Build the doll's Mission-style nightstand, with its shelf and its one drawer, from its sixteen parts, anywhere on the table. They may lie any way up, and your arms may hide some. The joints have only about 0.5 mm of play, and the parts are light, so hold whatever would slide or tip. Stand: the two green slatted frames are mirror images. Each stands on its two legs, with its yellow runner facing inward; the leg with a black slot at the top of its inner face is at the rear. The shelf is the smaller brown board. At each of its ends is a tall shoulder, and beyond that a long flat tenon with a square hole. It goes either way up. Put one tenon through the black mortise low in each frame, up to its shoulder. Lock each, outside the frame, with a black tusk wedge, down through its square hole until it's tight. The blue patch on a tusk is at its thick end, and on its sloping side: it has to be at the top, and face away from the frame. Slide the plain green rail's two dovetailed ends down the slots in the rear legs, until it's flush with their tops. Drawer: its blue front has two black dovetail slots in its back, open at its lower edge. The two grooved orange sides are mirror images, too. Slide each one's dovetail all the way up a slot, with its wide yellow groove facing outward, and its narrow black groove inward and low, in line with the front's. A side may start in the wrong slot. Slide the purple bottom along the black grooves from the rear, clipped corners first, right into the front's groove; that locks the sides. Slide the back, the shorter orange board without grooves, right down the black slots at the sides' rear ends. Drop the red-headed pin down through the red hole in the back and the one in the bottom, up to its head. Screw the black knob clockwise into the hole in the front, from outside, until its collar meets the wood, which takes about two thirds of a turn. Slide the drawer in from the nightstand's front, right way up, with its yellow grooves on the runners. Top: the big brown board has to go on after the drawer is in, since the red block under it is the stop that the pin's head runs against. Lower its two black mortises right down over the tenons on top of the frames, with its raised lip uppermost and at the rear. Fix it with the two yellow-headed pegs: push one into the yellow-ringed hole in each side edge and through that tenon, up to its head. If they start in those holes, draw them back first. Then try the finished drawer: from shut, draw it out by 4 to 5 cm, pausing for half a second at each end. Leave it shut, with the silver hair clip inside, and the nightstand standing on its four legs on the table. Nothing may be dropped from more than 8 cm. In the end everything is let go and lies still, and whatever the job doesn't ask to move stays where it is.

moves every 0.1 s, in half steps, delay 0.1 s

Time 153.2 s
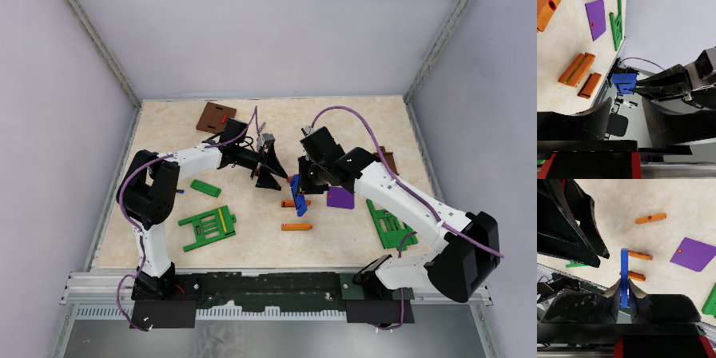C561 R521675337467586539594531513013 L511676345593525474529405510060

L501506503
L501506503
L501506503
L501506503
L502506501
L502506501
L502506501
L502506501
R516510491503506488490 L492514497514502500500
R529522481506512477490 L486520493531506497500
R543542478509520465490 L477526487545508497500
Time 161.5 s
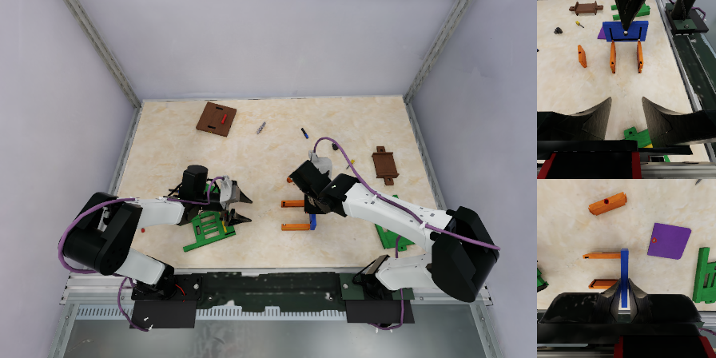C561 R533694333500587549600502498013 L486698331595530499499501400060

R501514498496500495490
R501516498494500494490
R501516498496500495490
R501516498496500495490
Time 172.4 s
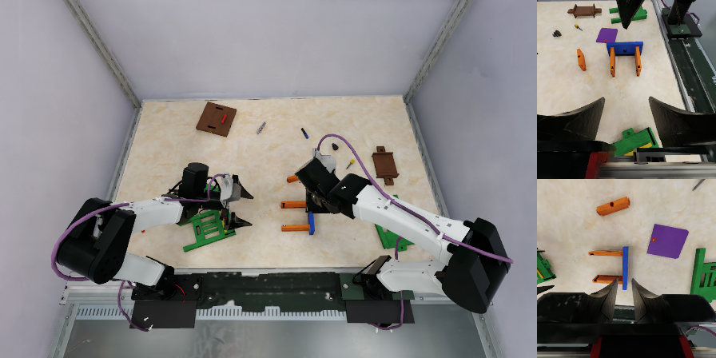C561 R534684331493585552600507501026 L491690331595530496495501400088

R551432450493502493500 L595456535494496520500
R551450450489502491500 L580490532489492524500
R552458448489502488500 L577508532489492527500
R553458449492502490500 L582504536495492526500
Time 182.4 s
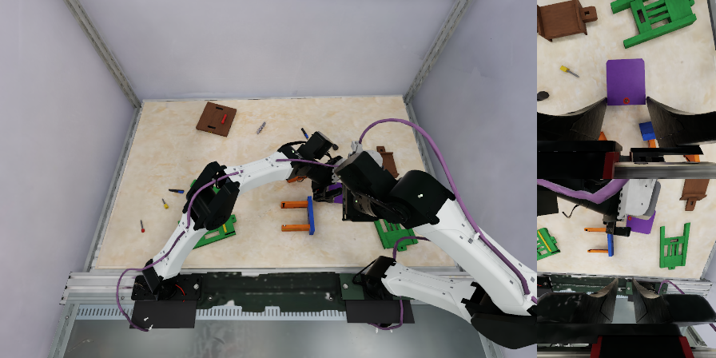C561 R550659314495587549600505501031 L554702349575565488483501401077

R492500502515466513525 L468442493502498501490
R486508507518458517500 L443428488
R480510508513462516500 L441428487
R469514513513456516500 L425426486502496501490
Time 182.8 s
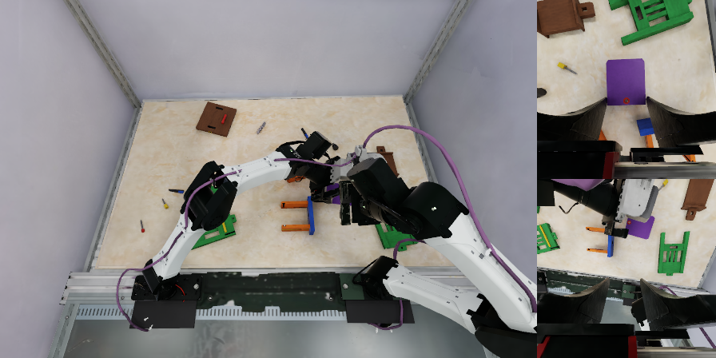C561 R553661314487583554599508513060 L549700347574566487485499401077

R464512517515452517500 L421432488
R464514517515456517500 L421454481503498502490
R464514517517454518500 L415462479503498502490
R459512518520450521500 L414464478505498503490
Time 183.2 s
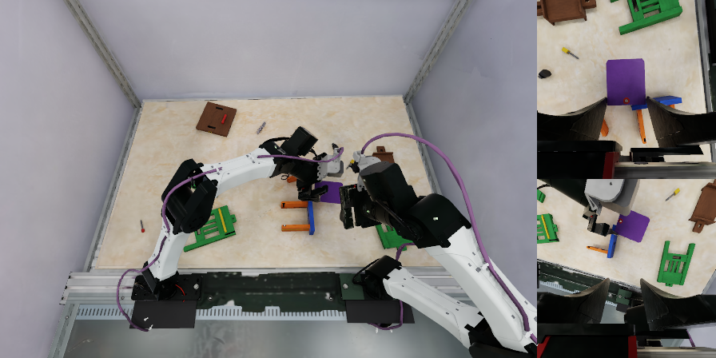C561 R552666316476581554596510527060 L538694346573567490488498401077

R460510517518452519500 L424466480
R462512518520450521500 L422464484507500500490
R458510520522446522500 L417466483507500500490
R459510518520450521500 L421476481
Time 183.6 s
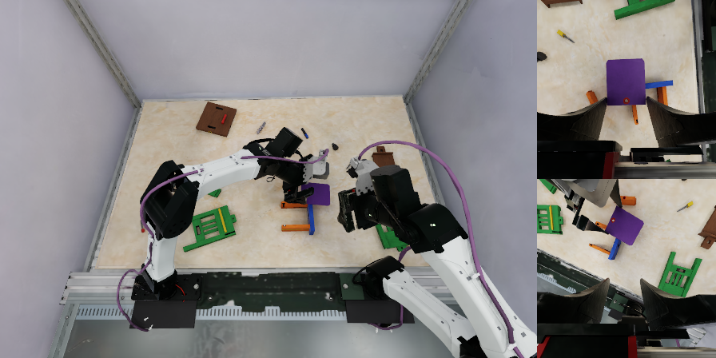C561 R551671317463576553590514542060 L526692343572569491489498401077

R459512518522448522500 L418478479504500501490
R456510519525444524500 L416480478504500501490
R457506517525448524500 L421486474
R459508518526448522500 L419486474504500501490
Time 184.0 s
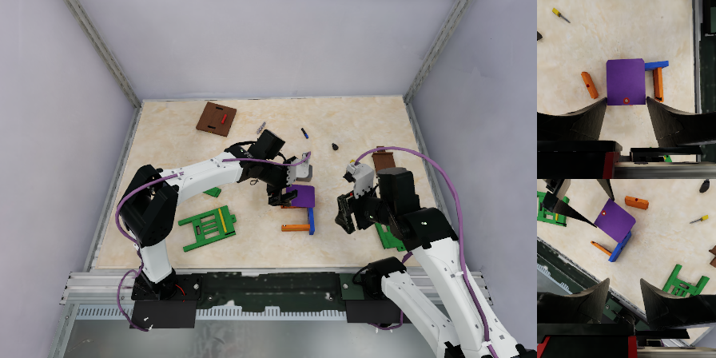C561 R551677319451572550581516556060 L514692341571571494492499400077

R454508518528444523500 L418488471504500501490
R457508517523448523500 L425494469
R460514517523448523500 L420496468502502501490
R459514518525446524500 L417500469501502503490
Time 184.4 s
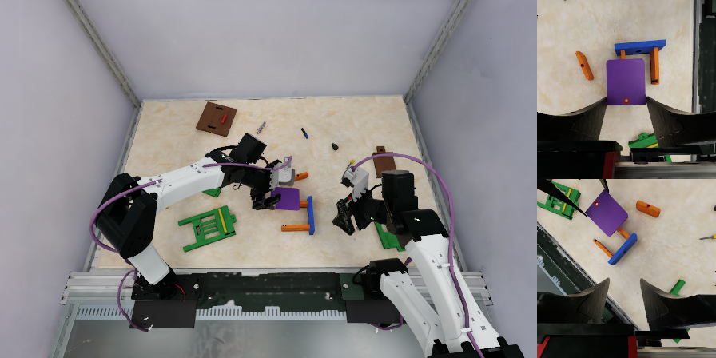C561 R549682321441567545571516569060 L504691340570571496495500400077

R460510517525450524500 L424504466
R460512517527450525500 L419510460499502504490
R460512517528448526500 L419516455499502504490
R463508516527452525500 L425520454497502505490
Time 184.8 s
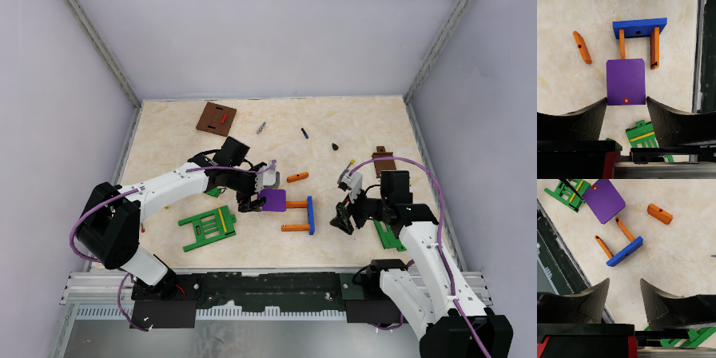C561 R546689323429561536555516582060 L491693337568573500497502400077

R463512516527450528500 L431532456497502505490
R462518518529448529500 L437544453497500505490
R463510512527456528500 L450546452497502505490
R461518515530452530500 L493544464
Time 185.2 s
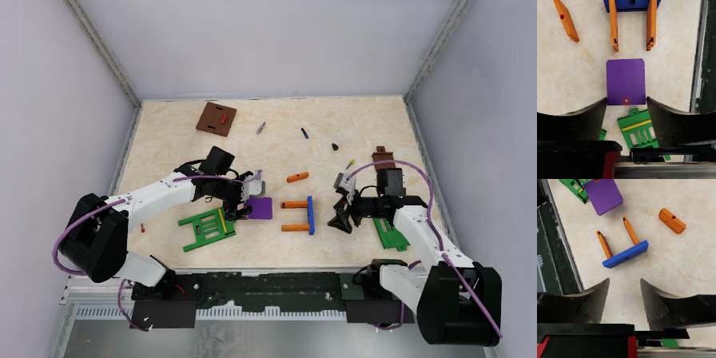C561 R545696325421556525540516590060 L482698332566575500499500400077

R460516517532452531500 L533532483
R464510514526458529500 L541526493
R464506517526462529500 L540532491
R465490527533466529500 L527532492
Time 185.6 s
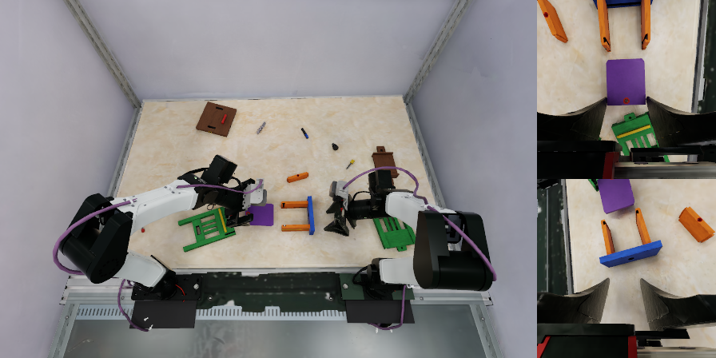C561 R542705325414550510520514597060 L486703330567574499496502400077

R463490530529470532500 L524530492497496505490
R467488524523476527500 L516524491497496505490
R468484519518482527500 L507518493497496505490
R468478519517486526500 L502510494
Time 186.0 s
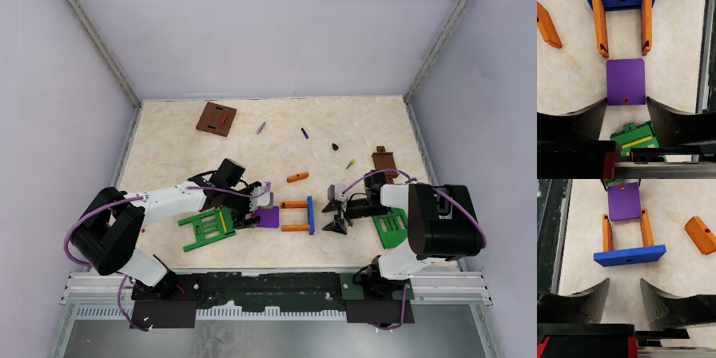C561 R541709327411546505509508599060 L489706330567574499497501400077

R467482514512488522500 L497508493
R468486512508490520500 L497508491
R470492509507490519500 L497508491
R473496508503490517500 L497508491
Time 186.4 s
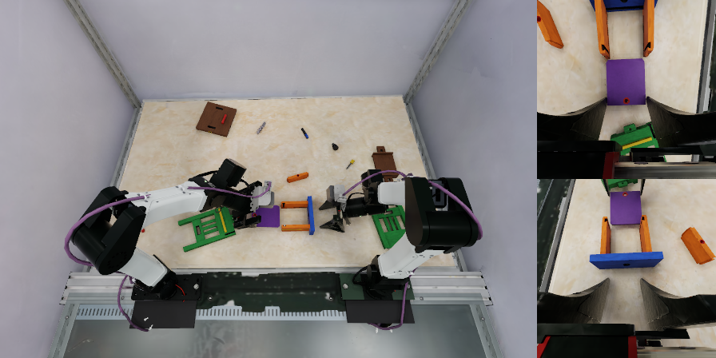C561 R539709329409542503504502600060 L489706330567574500498502400077

R477498506502492516500 L496508492
R482498502501492510500 L494508494
R485498497497494508500 L494506494
R488498497497496505500 L496506495
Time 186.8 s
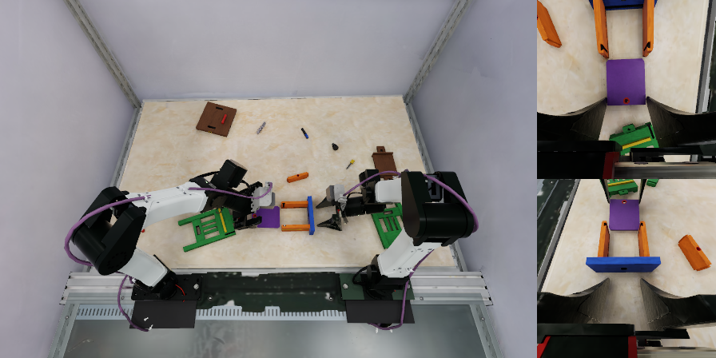C561 R537710330407537502502500600060 L489706330566575500498501400077

R488498497497496505500 L498502496
R488498497497496505500
R488498497497496505500
R489498498
R492498497
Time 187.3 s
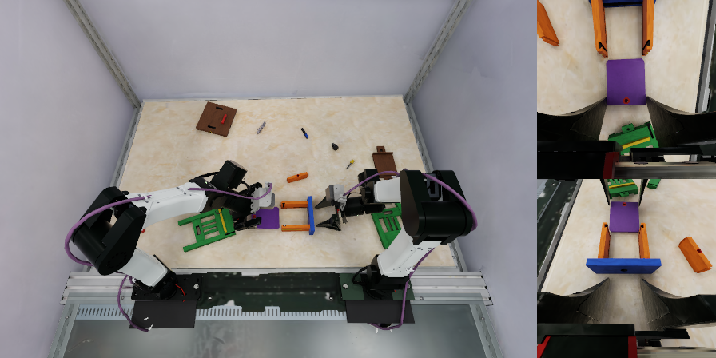C561 R536709330407535501501500600060 L489707330566575500499501400077

R495498497
R497498498
hold
hold
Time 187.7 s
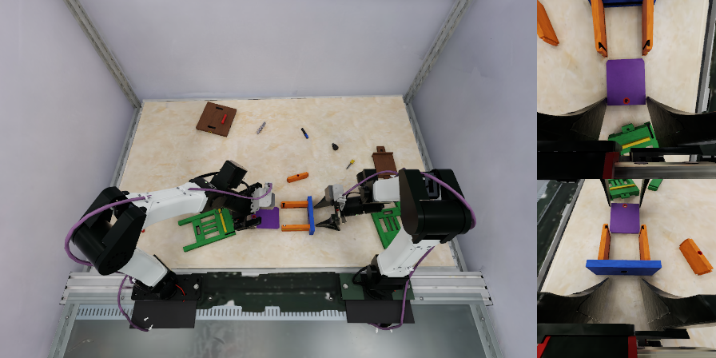C561 R535709330406535500500500600060 L489707329566576499498501400077

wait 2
L500500500
L503500499
L504500501
L506500499
L504500501
L503500502
L502500504
L502500504
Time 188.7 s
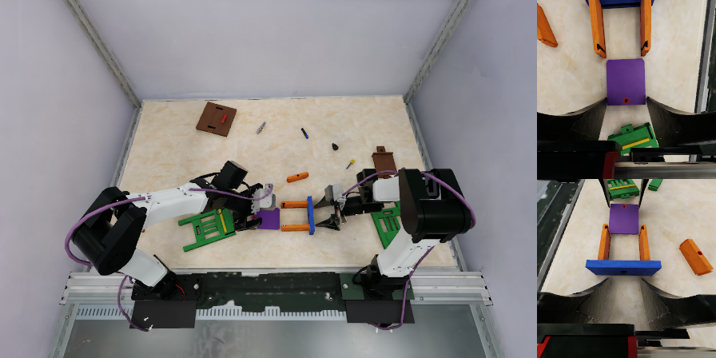C561 R535709330406535500500500600060 L490707329566576499498501400077

L502500504
L502498504
L502496504
L504496505
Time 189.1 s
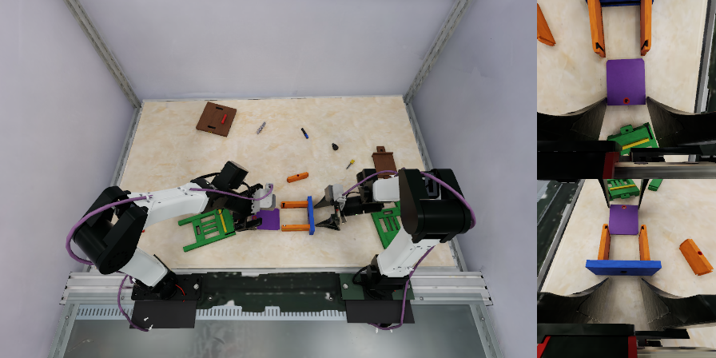C561 R535709330406535500500500600060 L489707329565576499498500400077

L504496505
L504496505
L504496505
L504494505
L504494505
L504494505
L502496504
L501498503
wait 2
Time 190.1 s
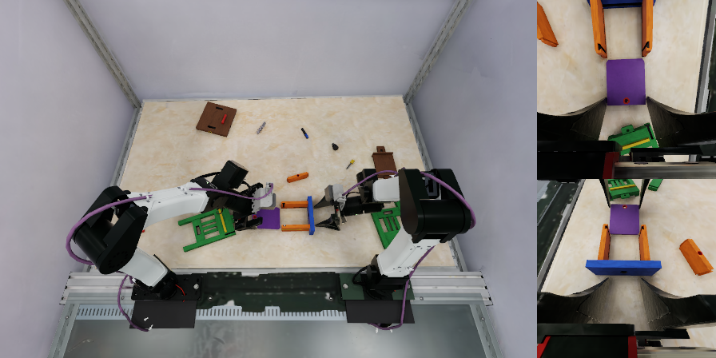C561 R535709330406535500500500600060 L490707329565576499498501400077

hold
hold
hold
hold
L499498502
L501498503
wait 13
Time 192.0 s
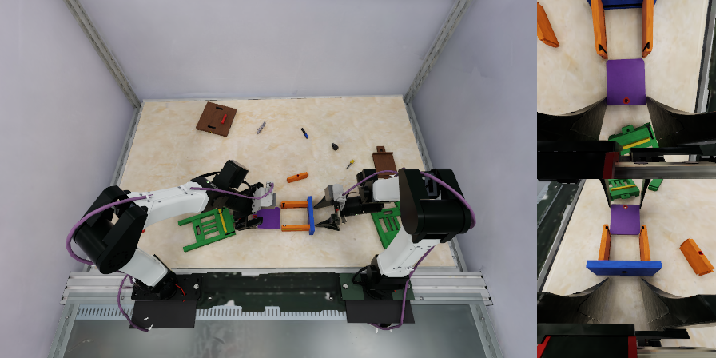C561 R535709330406535500500500600060 L490706330565576499498501400077

hold
L500500500501498498490
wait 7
L497502498
L495504497
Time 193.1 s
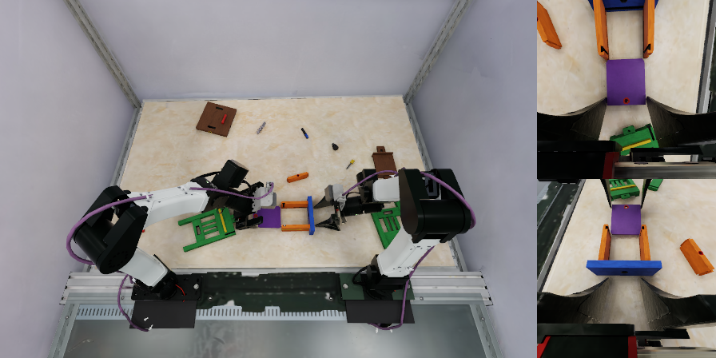C561 R535709330406535500500500600060 L490706330566575500499501400077

L497502498
hold
hold
hold
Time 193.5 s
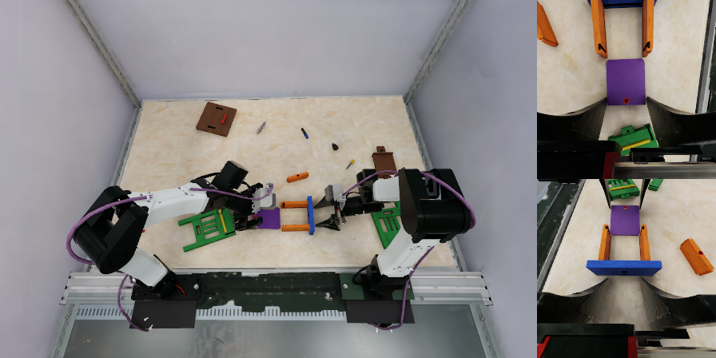C561 R535709330406535500500500600060 L490707329566575500499501400077

hold
L499496502
L499496502
L500496500
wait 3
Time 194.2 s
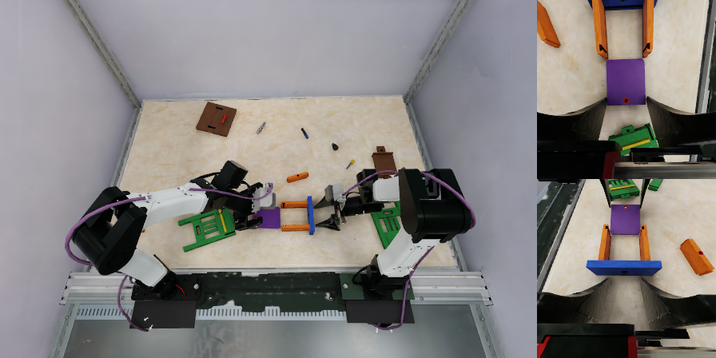C561 R535709330406535500500500600060 L490707329566575500499501400077

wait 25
R497498501
R493498500
R490496501
R487496498
R485496497
